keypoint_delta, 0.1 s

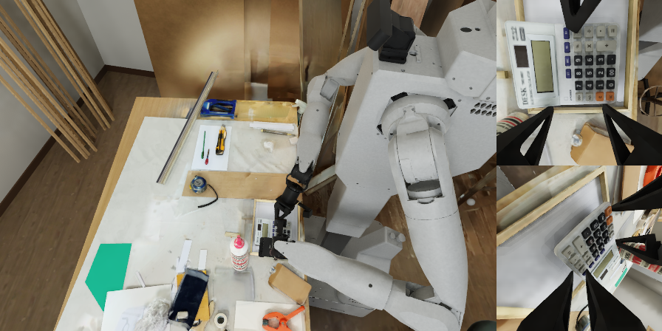R 118 1143 558, -38 79 -49, -45 -62 -64, 20. L 104 1152 437, 1 95 32, 99 3 -12, 79. Camera 1195, 0 82 58, 100 0 0

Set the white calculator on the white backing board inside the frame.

R500508495495491487501495494 L504515506509497507500500510
